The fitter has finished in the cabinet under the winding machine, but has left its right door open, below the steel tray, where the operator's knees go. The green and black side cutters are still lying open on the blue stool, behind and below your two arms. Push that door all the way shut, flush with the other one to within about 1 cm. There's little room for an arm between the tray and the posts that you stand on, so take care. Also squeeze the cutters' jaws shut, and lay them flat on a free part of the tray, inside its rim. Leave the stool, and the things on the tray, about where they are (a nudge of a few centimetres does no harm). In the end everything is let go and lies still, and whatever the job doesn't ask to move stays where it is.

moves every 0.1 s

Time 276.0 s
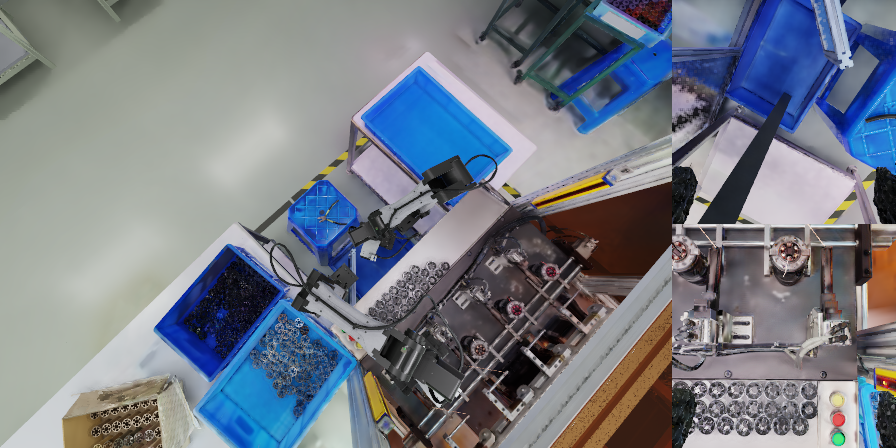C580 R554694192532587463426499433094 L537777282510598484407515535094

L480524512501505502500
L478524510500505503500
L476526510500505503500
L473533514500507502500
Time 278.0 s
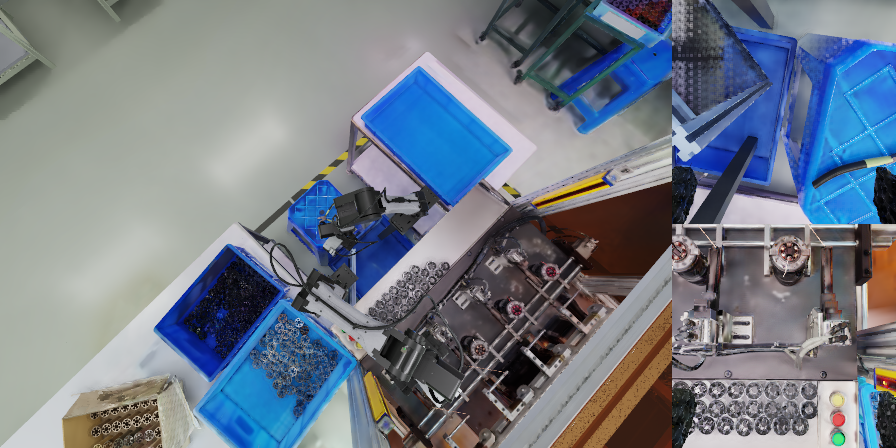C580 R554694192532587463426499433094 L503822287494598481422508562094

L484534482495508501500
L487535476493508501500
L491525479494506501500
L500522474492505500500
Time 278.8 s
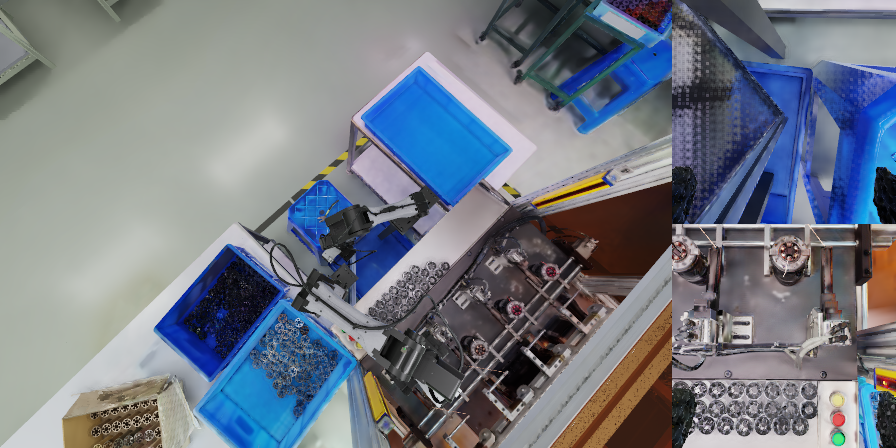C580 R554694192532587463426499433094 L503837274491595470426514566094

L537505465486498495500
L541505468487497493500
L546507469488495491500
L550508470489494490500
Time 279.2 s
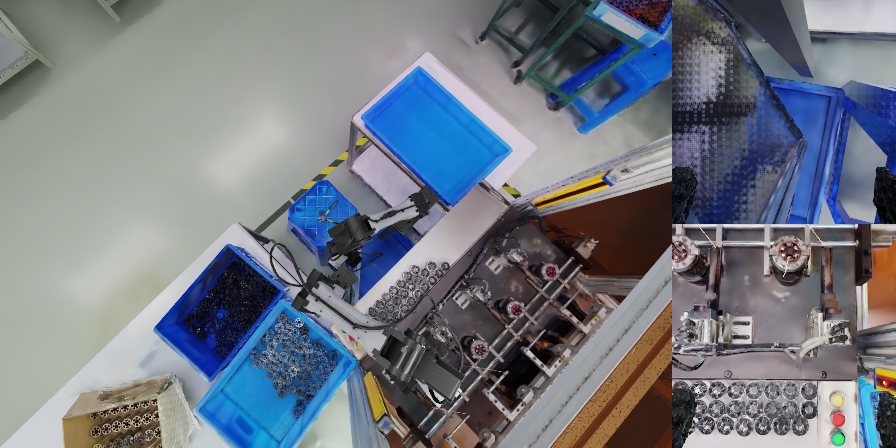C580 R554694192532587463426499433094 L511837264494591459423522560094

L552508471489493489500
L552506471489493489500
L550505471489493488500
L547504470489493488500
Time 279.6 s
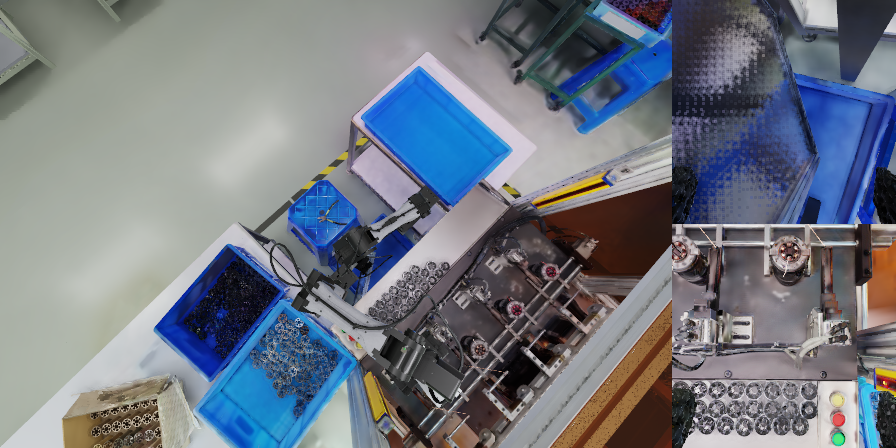C580 R554694192532587463426499433094 L524839255504587451420532551094

L545504469488493488500
L544503468488493488500
L544503467488492487500
L543502466488492486500
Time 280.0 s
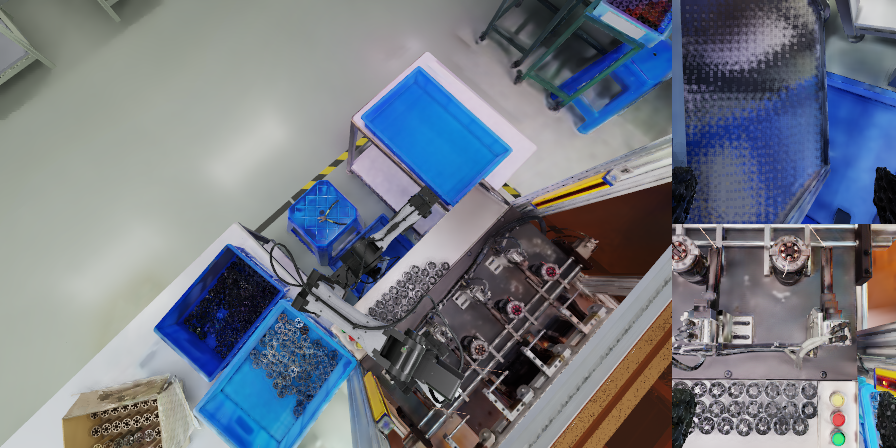C580 R554694192532587463426499433094 L536841246516582445419543541094

L539502463488492486500
L537501463487492486500
L536500466488492486500
L528499476490494488500
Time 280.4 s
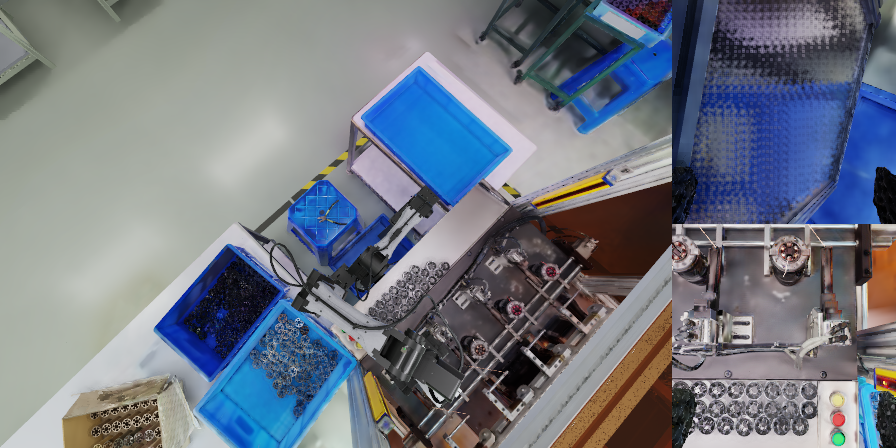C580 R554694192532587463426499433094 L545842236527574439420553529094

L526498479492494488500
L522499481493495489500
L522500482493495490500
L521501486494495491500
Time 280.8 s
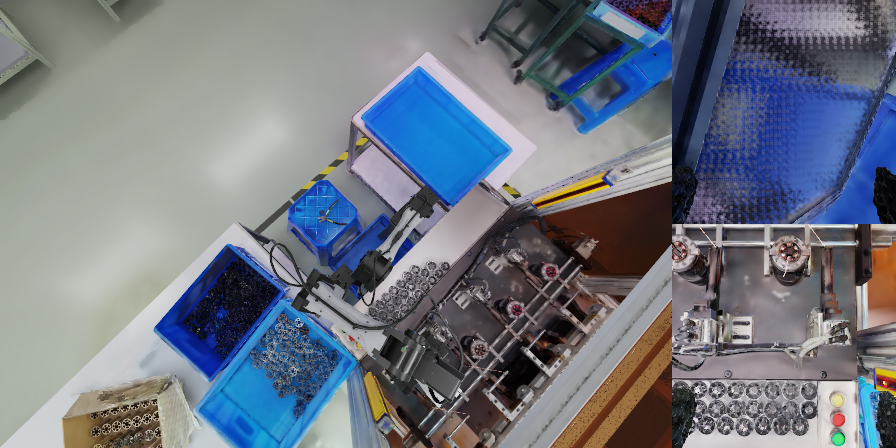C580 R554694192532587463426499433094 L549842229534569436423559522094

L521500489495495491500
L518500490496496492500
L516499491496496493500
L516500492496496493500
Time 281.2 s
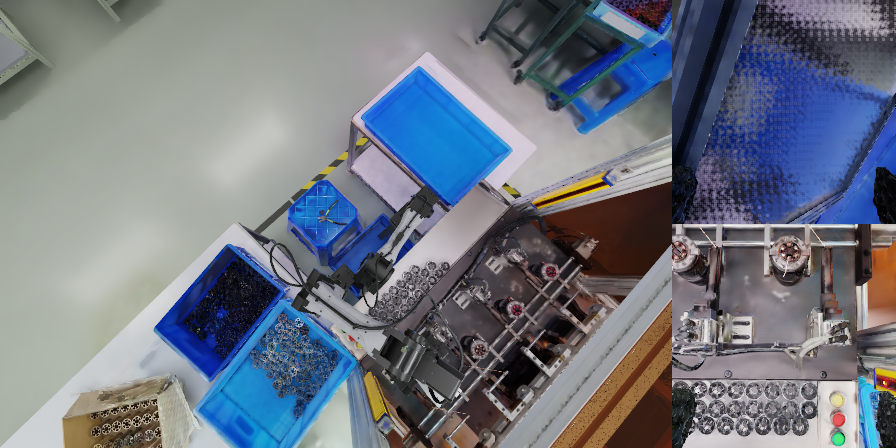C580 R554694192532587463426499433094 L552842226539565435424563518094

L516500492496496493500
L516500492496496493500
L514500495497497494500
L511500497497497495500
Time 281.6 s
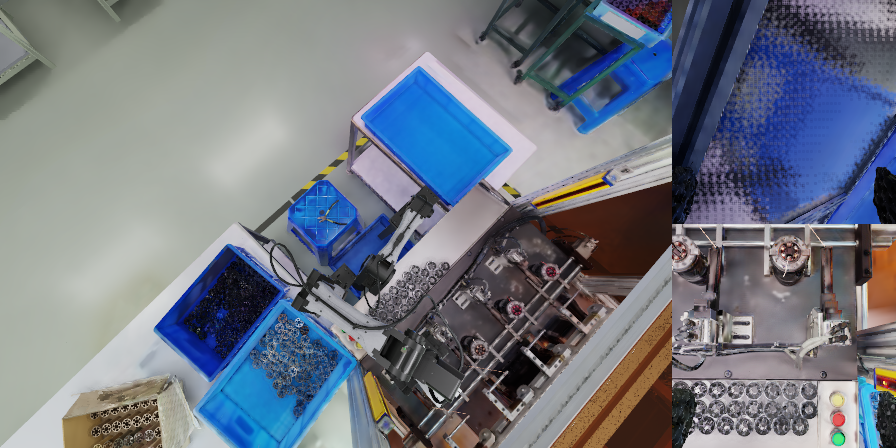C580 R554694192532587463426499433094 L553842224541563434426565516094

L510500499498498496500
L509501500498498496500
L508501500499498496500
L509501501499498496500
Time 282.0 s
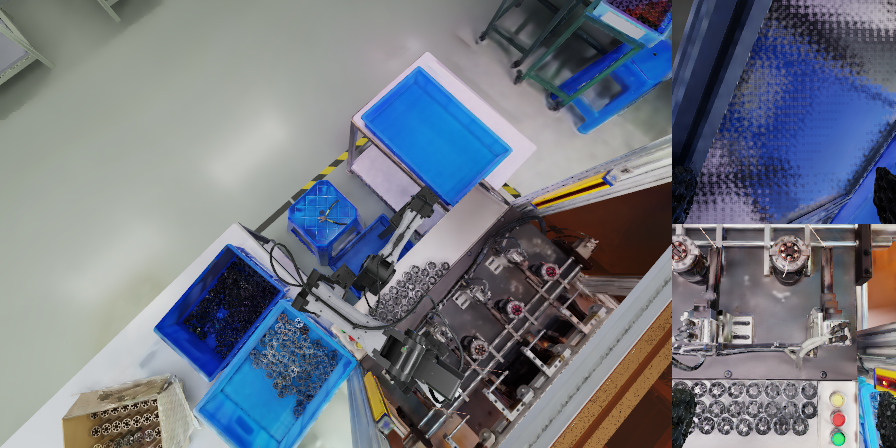C580 R554694192532587463426499433094 L554842224542562434426566515094

L508500501499498497500
L506500501
L504500500
hold
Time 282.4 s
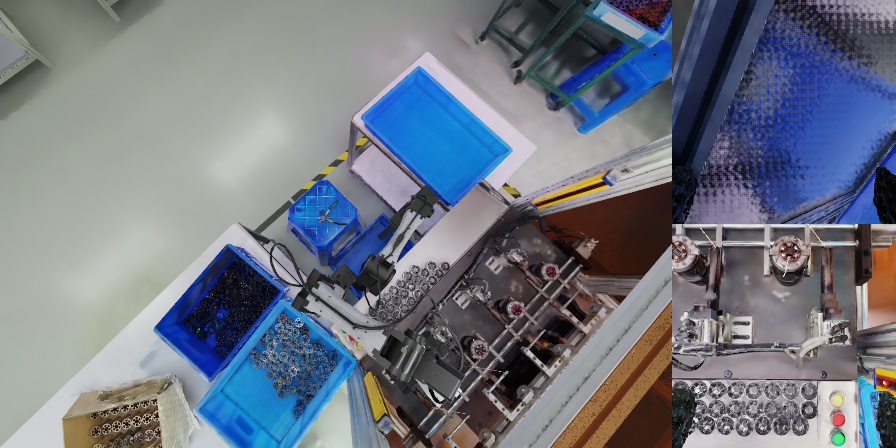C580 R554694192532587463426499433094 L556842224545560434428568513094

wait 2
L493496509502502501500
L487492518504504502500
L480486528507507503500
L472480534509509505500
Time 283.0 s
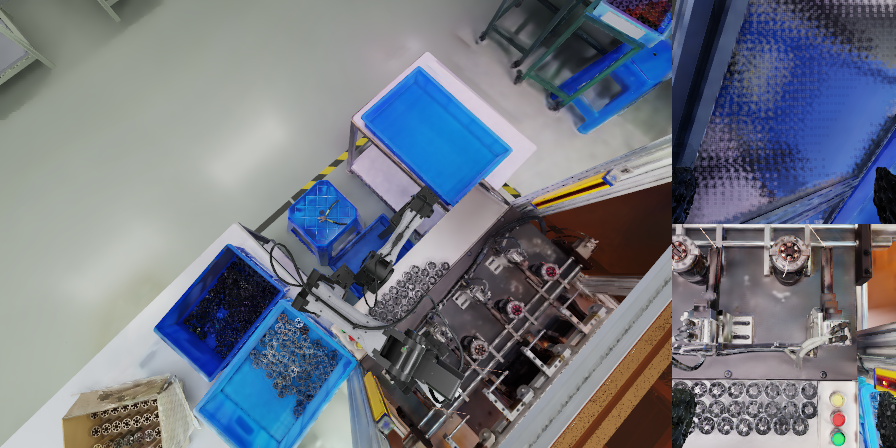C580 R554694192532587463426499433094 L556842231544562436431569519094

L467478524507508508500
L464479522508507510500
L465482527510507510500
L467483537513508509500
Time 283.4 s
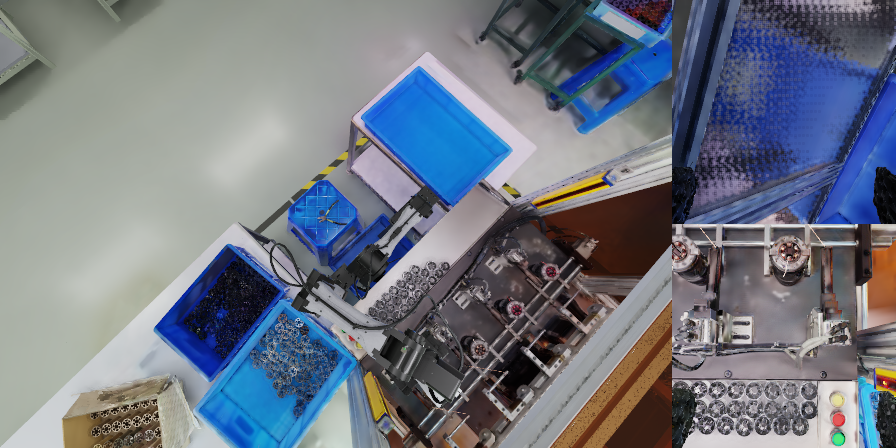C580 R554694192532587463426499433094 L548835238536568436429565529094

L473488531511506508500
L474489533512506507500
L473490536513506507500
L470487543515508507500
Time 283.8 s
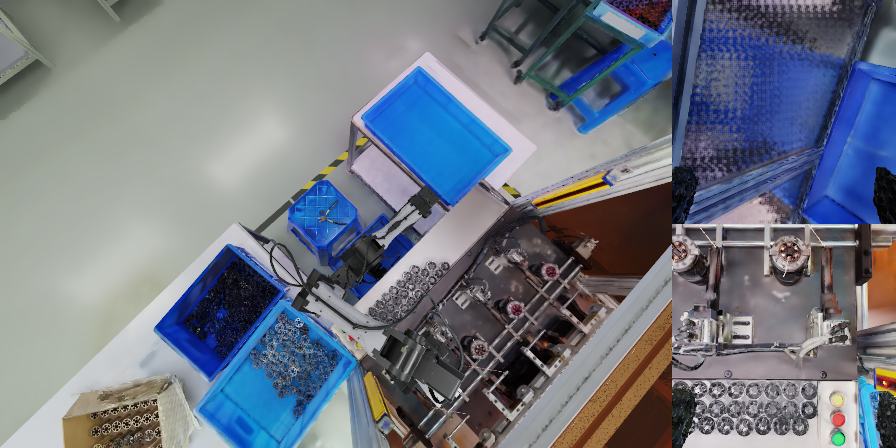C580 R554694192532587463426499433094 L541832247528574439430559540094

L475489535512506507500
L476492536513505506500
L477494540514505505500
L473493547516507505500
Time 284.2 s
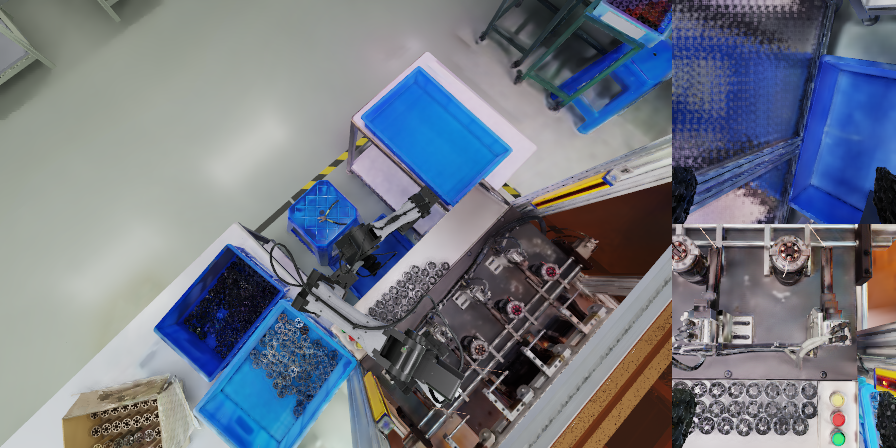C580 R554694192532587463426499433094 L535830254521579443431553548094

L478493539514506504500
L480494539514505503500
L480496542515505502500
L476497549516507502500
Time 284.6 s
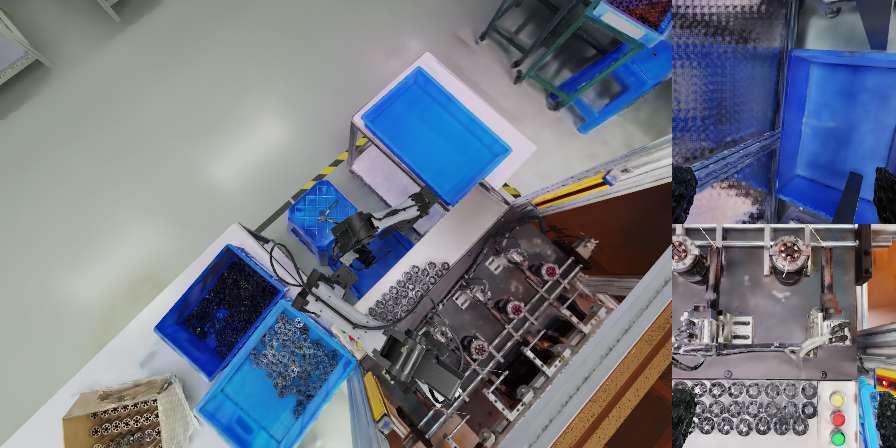C580 R554694192532587463426499433094 L527830265513585449435546560094

L479496541514505502500
L481498540515505502500
L478499541515504502500
L472500546516506502500
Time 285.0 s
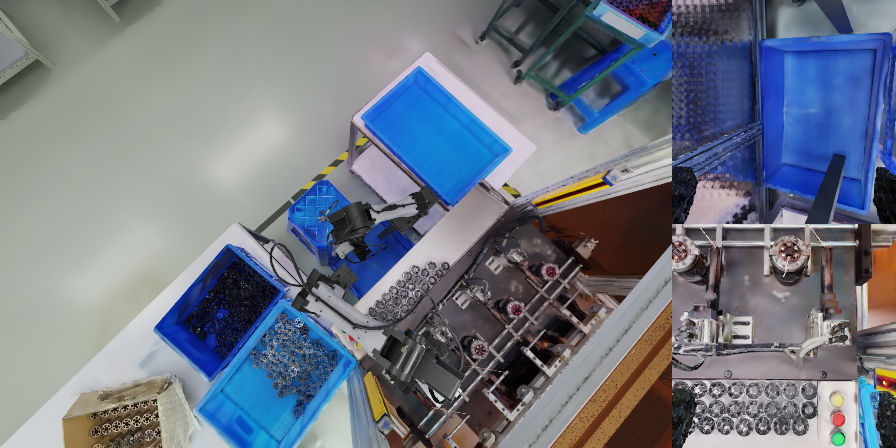C580 R554694192532587463426499433094 L523831273510589456439541568094

L475498540513505502500
L477499540514505501500
L479500541514504499500
L474502547516506499500
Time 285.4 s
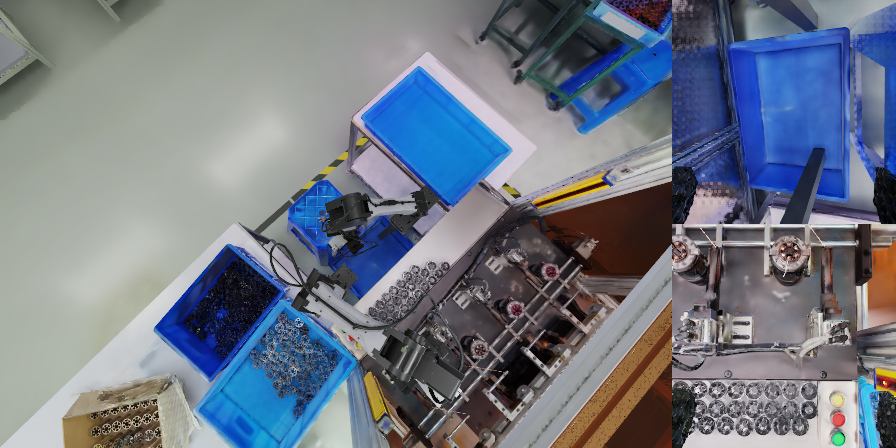C580 R554694192532587463426499433094 L515832282505593463444533576094

L481501541514505499500
L487504542514505497500
L492507544514505495500
L486511549515506495500
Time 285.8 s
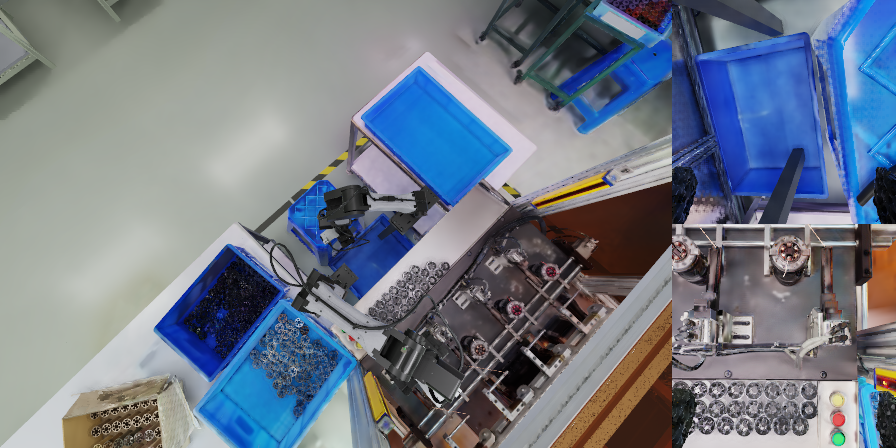C580 R554694192532587463426499433094 L503834293498596471450524583094

L494510542514505494500
L500513542514504493500
L502514543514504491500
L496517549515506492500
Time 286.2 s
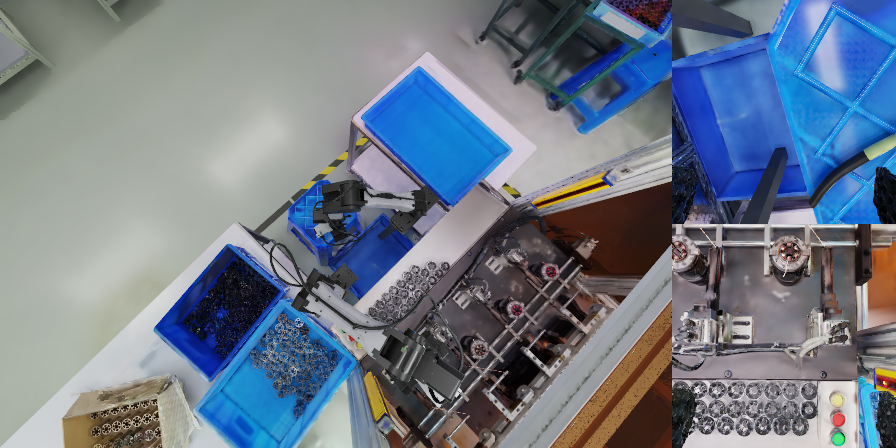C580 R554694192532587463426499433094 L496838302496598478456518588094

L499512543513505493500
L501511542513505492500
L504511540513504491500
L502512540513504492500
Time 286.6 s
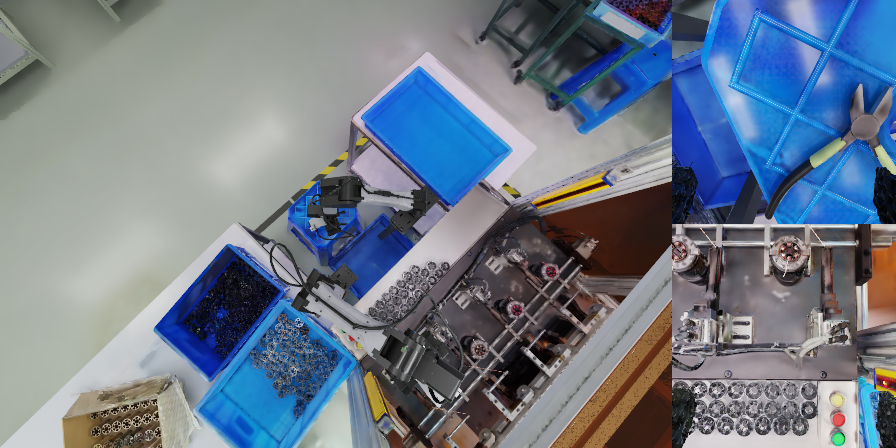C580 R554694192532587463426499433094 L491841309495599484461513591094

L504510539512504492500
L510507530510503492500
L511506527509502492500
L512506525509502492500
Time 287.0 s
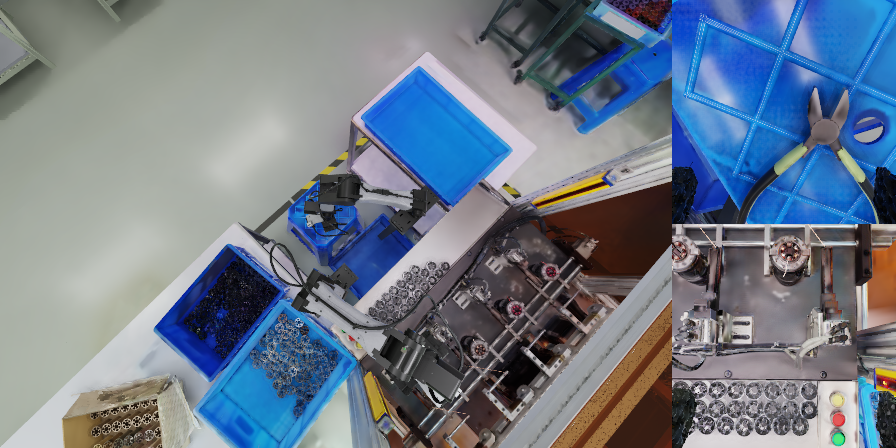C580 R554694192532587463426499433094 L487843315495599490465507593094

L511506526508502492500
L511505526508502492500
L512504525508502492500
L512504524508502492500
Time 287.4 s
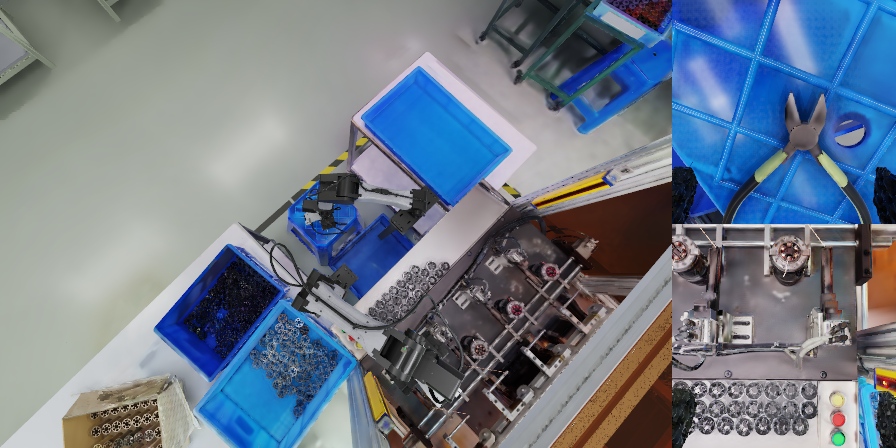C580 R554694192532587463426499433094 L485845318495600493467505594094

L512504523508502492500
L513504523507502492500
L515503521507502492500
L516502518506501492500
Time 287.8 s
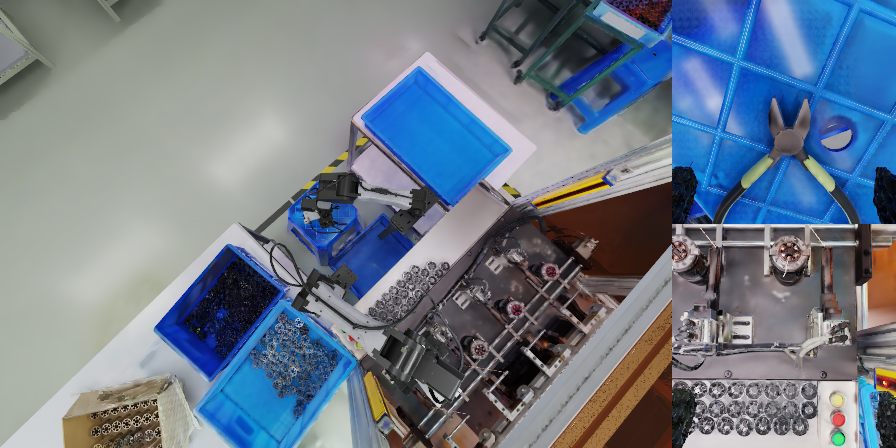C580 R554694192532587463426499433094 L484846320495600494468504595094

L517501516506501492500
L516501516506500493500
L516501516506500493500
L516501515506500493500
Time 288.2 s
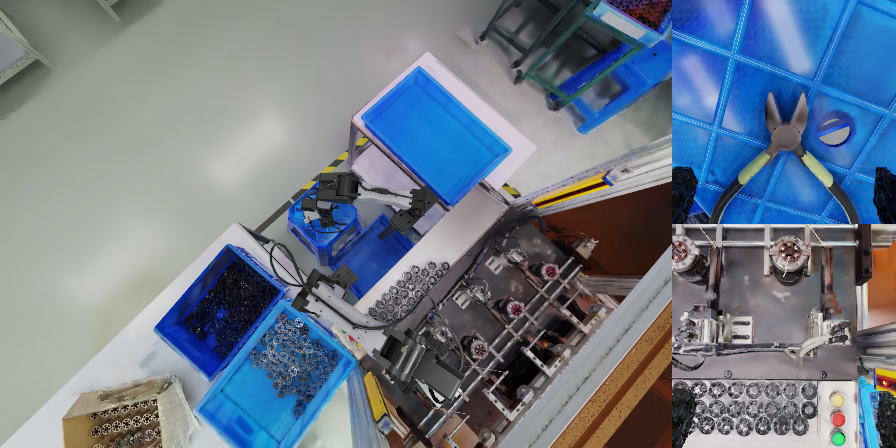C580 R554694192532587463426499433094 L485846321497600496469503595094

L514501513505500494500
L511500509503500495500
L507500505502500497500
L503500502
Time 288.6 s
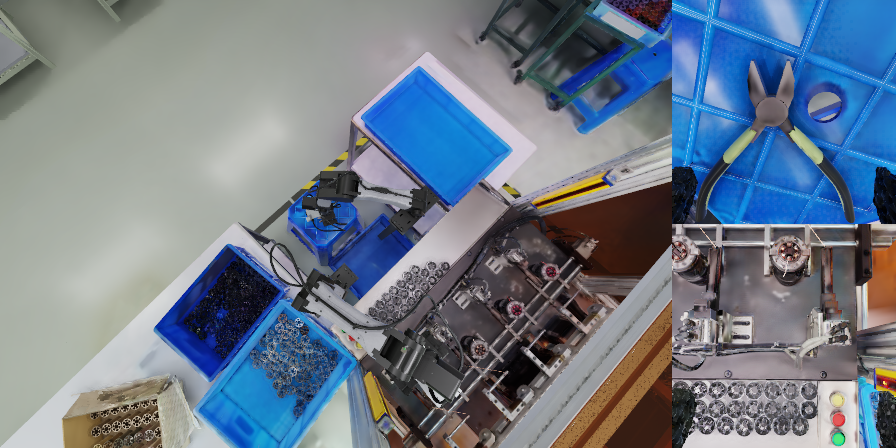C580 R554694192532587463426499433094 L488846324501600499469501595094

hold
hold
L499500499
L498500499
L498500499
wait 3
L499505496
L499511493
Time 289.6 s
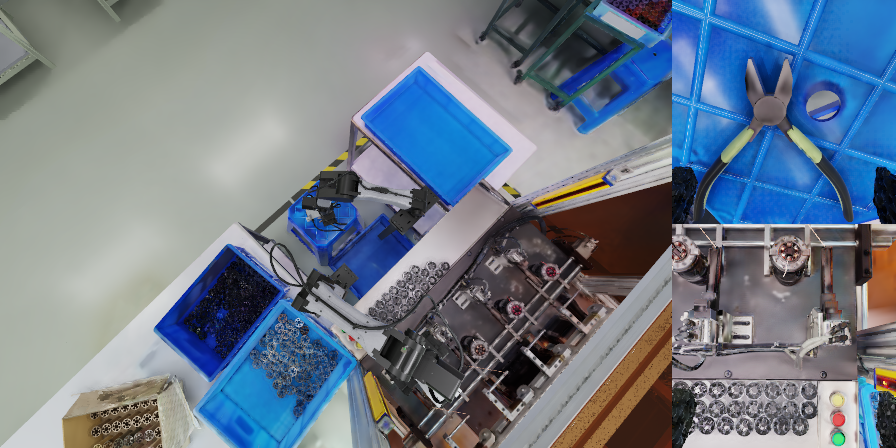C580 R554694192532587463426499433094 L488846325502600500469501595094

L499516491499499500500
L498517490
L496515490
L494512492
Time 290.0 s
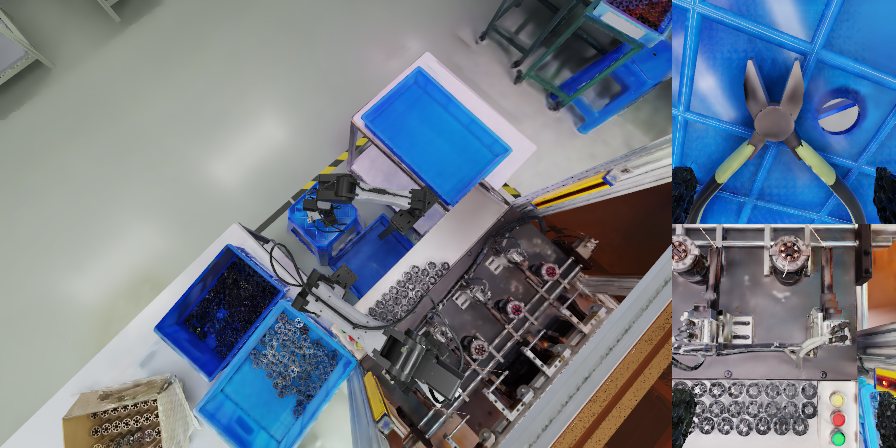C580 R554694192532587463426499433094 L489852324504600500468502595094

L494510493
L494509495
L494507495
L494506495
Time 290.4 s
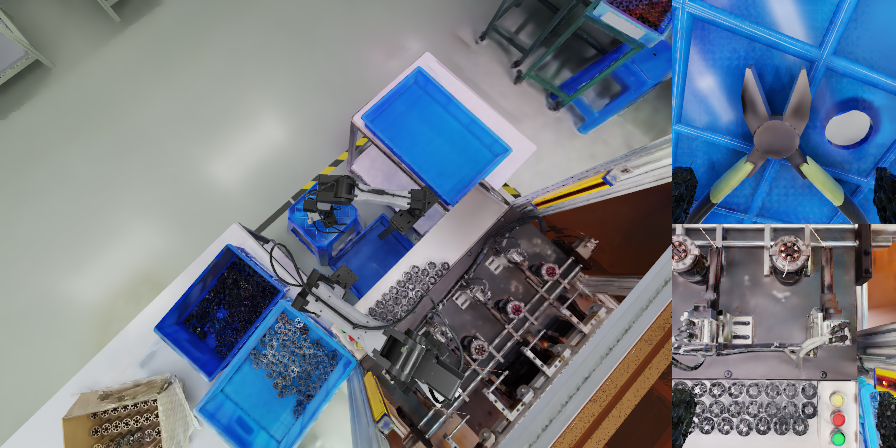C580 R554694192532587463426499433094 L490855323504600500468502595094

L495504495500500503500
L495503495500500503500
L497502496500500503500
L500501497500500503500
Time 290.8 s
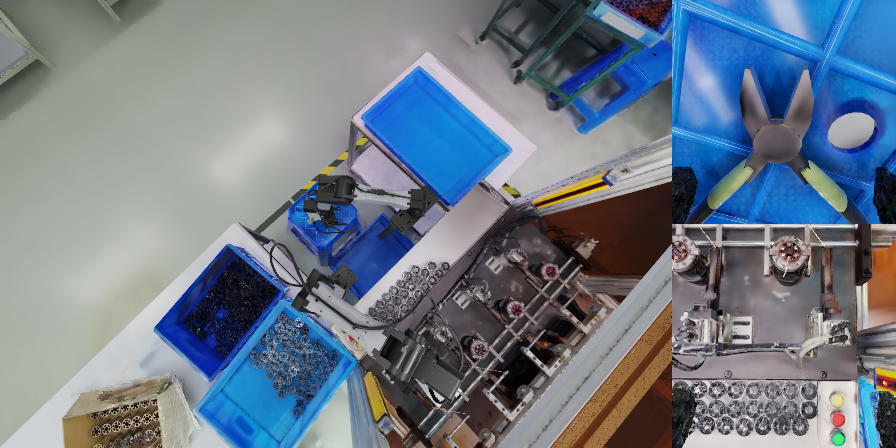C580 R554694192532587463426499433094 L490856323504600500468502595094

L500501497500500503500
L504501498
L505500499
L504499499
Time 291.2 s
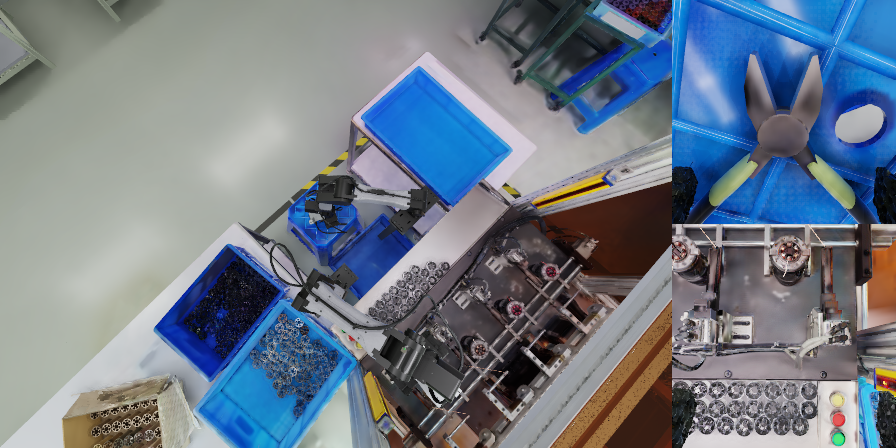C580 R554694192532587463426499433094 L492857323504600500468502595094

L502499499
L499498499500500503500
L499498499
L499498499
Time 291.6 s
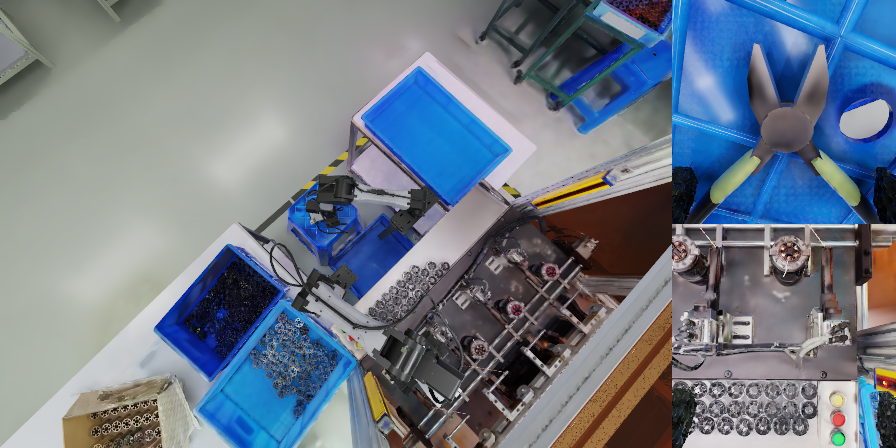C580 R554694192532587463426499433094 L492857323504600500468501595094

L499498499
L499498499
L499498499
L499498499
L499498499
L499496499500500502493
L499495499500500502493
L499495499499500502491
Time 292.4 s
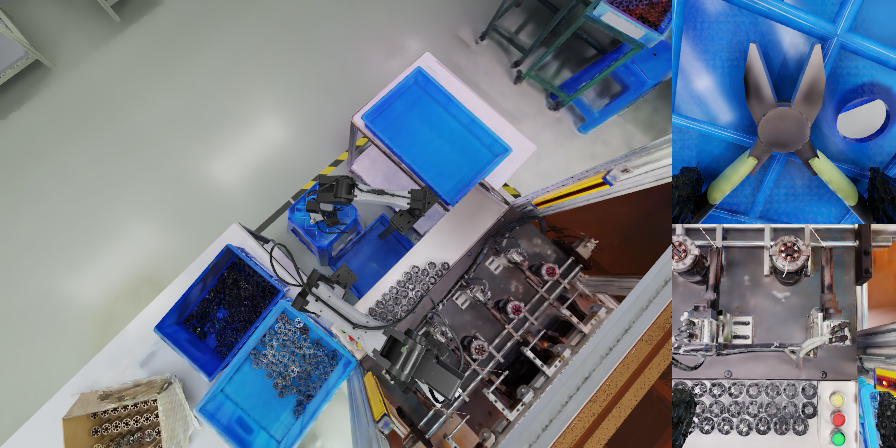C580 R554694192532587463426499433094 L492857324503600501468500595086

L500495498499500502494
L500495498499500502491
L500495497498500501494
L500494497498500501492
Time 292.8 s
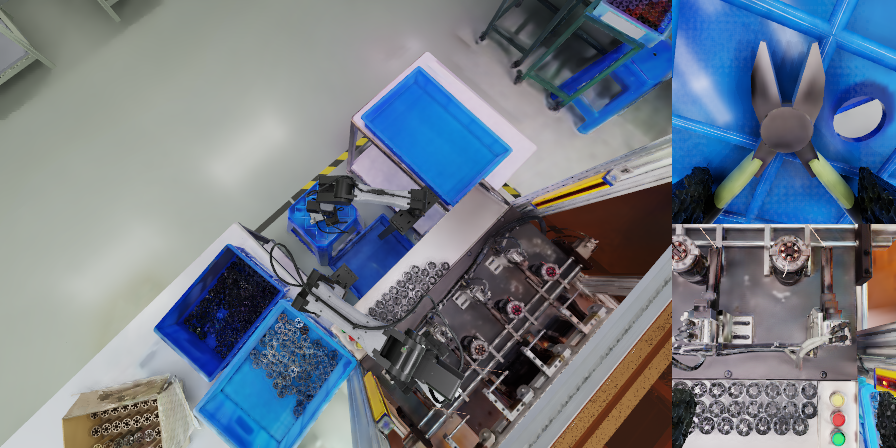C580 R554694192532587463426499433094 L492857324502600501468499595076

L500494497498500501495
L499495497498500501492
L495494498498500502494
L496495498499500501491
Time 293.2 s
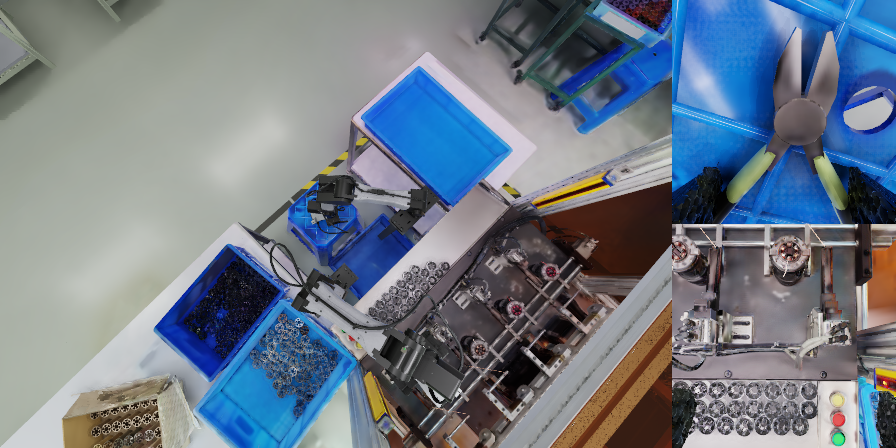C580 R554694192532587463426499433094 L494857323503600500468501595066

L495495499499500501494
L493495501500500502491
L492495501500500502494
L493495502500500502489
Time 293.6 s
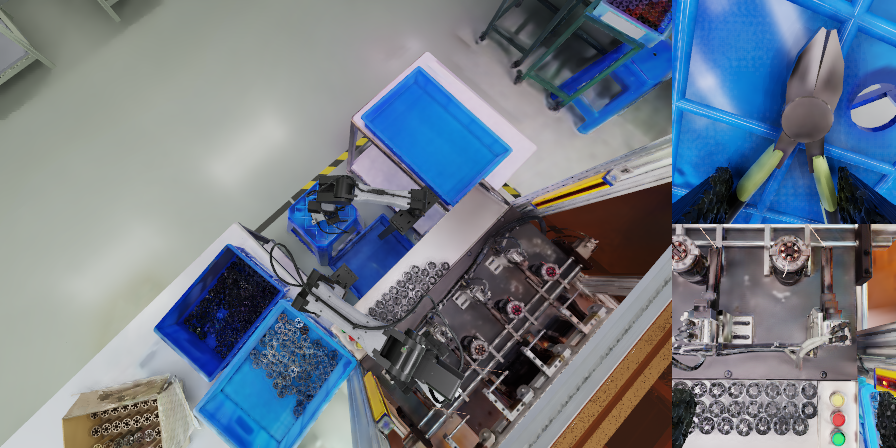C580 R554694192532587463426499433094 L494857323503600499468502595056

L494496502501500501492
L496498502501500501488
L499500502501500500492
L500500501501500500476
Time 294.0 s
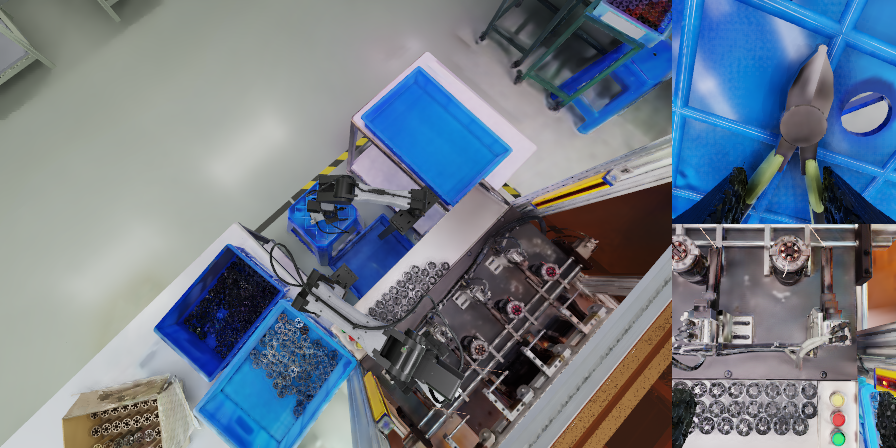C580 R554694192532587463426499433094 L492856323502600499468502595039

L501501502501500500480
L501501501501500500464
L500501501501500500464
L500501501501500500465
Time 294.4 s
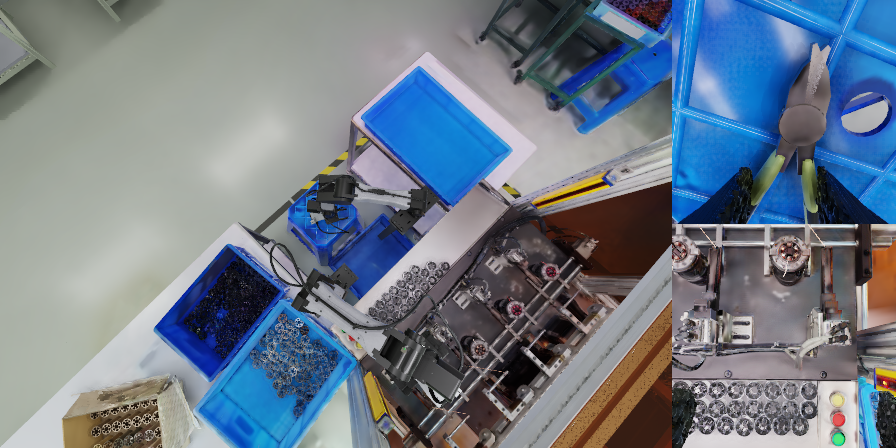C580 R554694192532587463426499433094 L492856323502600499468502595036

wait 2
L500496501
L500490501
L501479501
L497467501
L493458502
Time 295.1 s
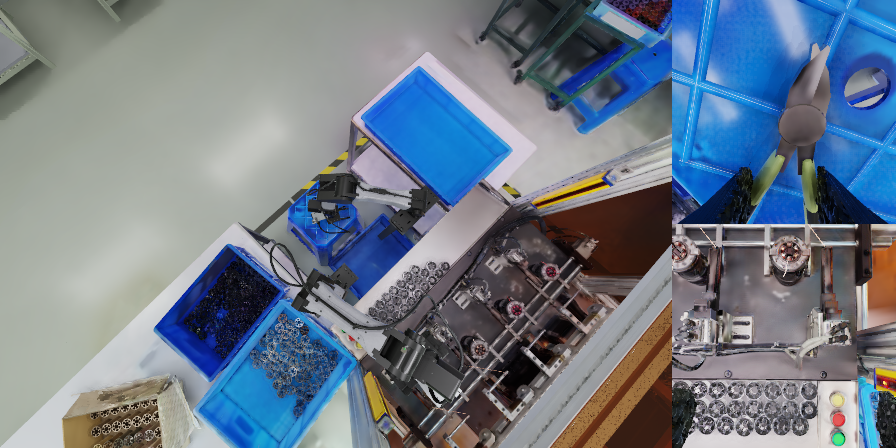C580 R554694192532587463426499433094 L494850323502600499468502595036

L492454502
L497460501
L503469500
L507484500500500497490
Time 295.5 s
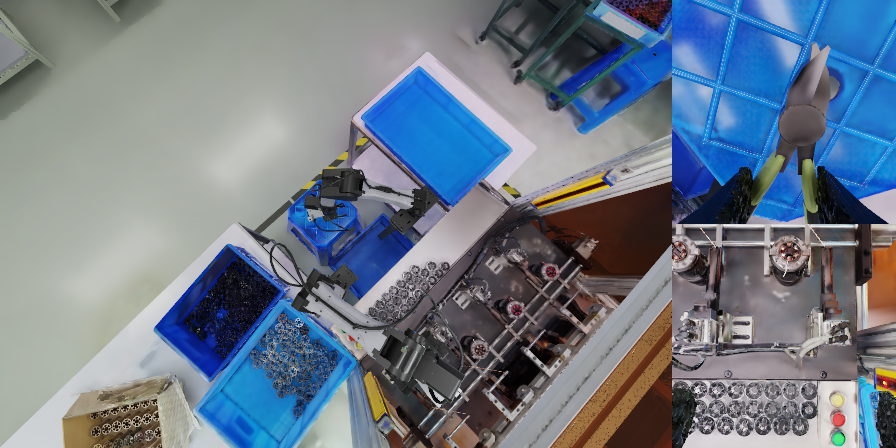C580 R554694192532587463426499433094 L490838323498600499468500595036

L509493500500500496490
L508497500500500496490
L507498500
L505498500
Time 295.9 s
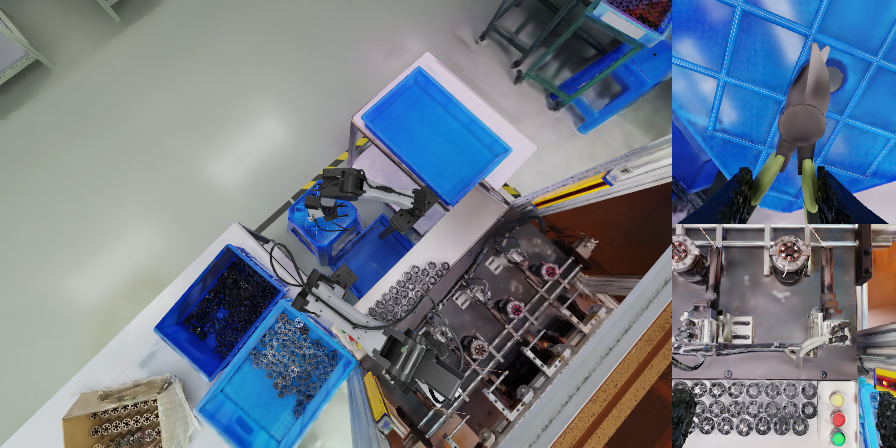C580 R554694192532587463426499433094 L491837323500600499468501595036

L504498500
L503498501
L502498501
L500498501
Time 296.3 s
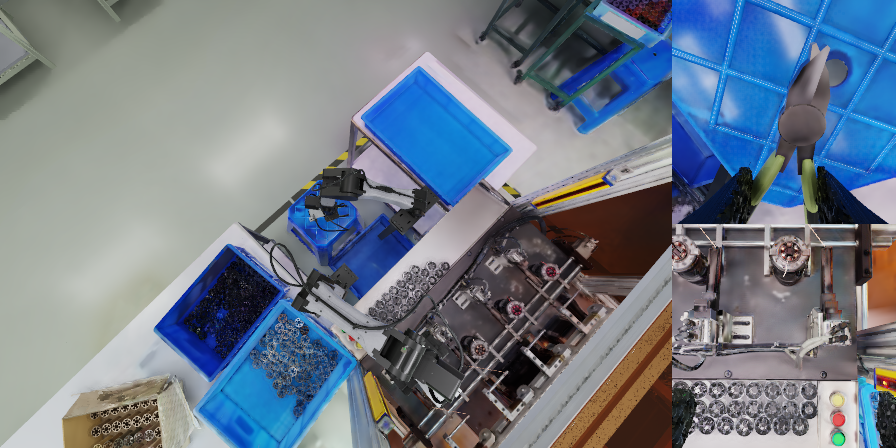C580 R554694192532587463426499433094 L493837323502600499468502595036

L499498501
L498498500
hold
hold
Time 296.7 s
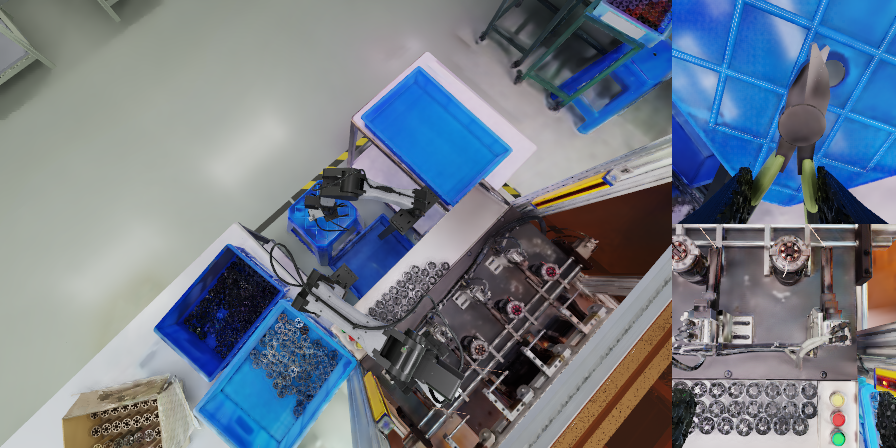C580 R554694192532587463426499433094 L492837323502600499468501595036

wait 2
L504491494500495500490
L508481488500490499490
L513468480500483499490
L513461475500478499490
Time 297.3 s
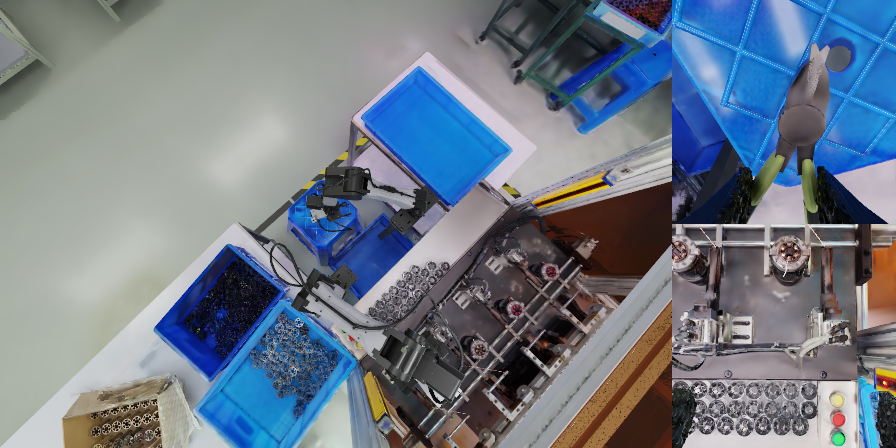C580 R554694192532587463426499433094 L496830321503600500460501592036

L516457469500474499490
L520457468500473498490
L525458469501472497490
L527459470501472496490
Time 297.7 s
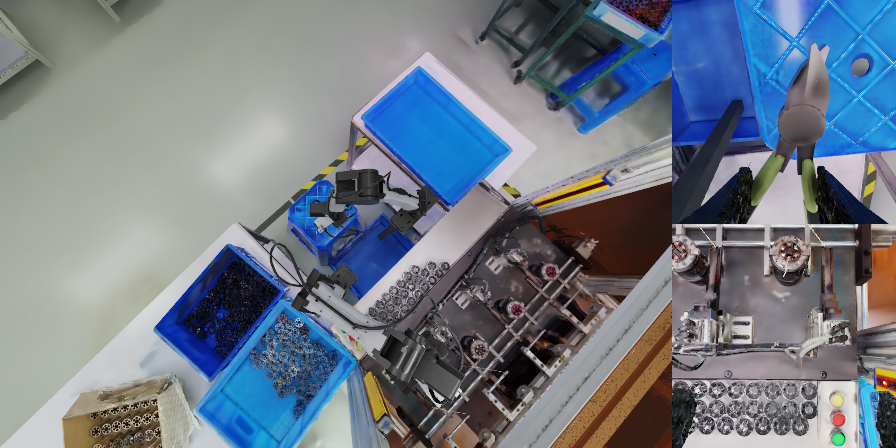C580 R554694192532587463426499433094 L500814311502600501438501578036

L529459470501472496490
L530460471501472495490
L531460472501472495490
L533461474501472495490
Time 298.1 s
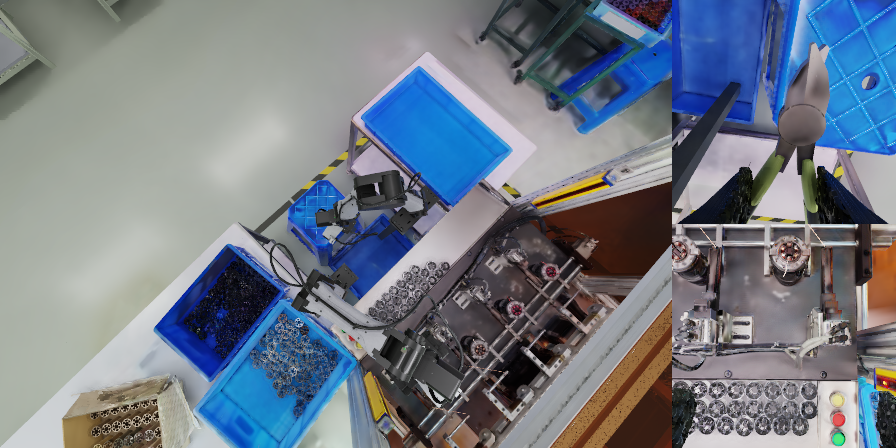C580 R554694192532587463426499433094 L507799302502600502419500558036

L535462475501472495490
L537463476502472495490
L538465477502472495490
L539466478502472495490
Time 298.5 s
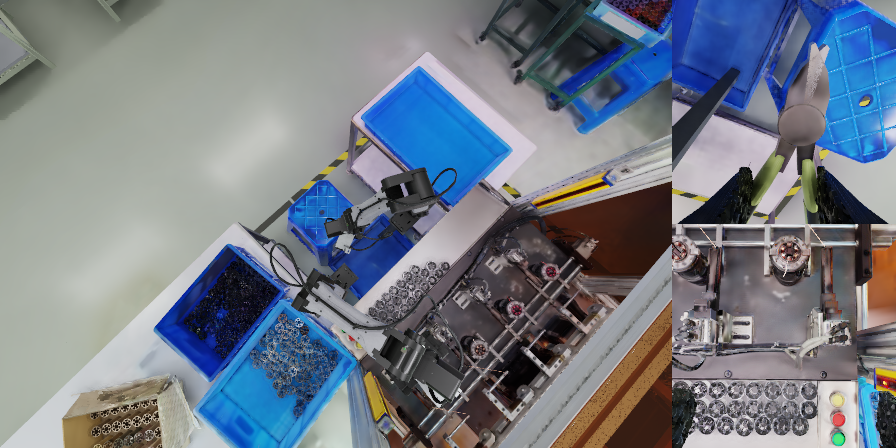C580 R554694192532587463426499433094 L515785294500600503406499533036

L540467480502473494490
L540468482503473494490
L541469483503473494490
L542470485504473495490
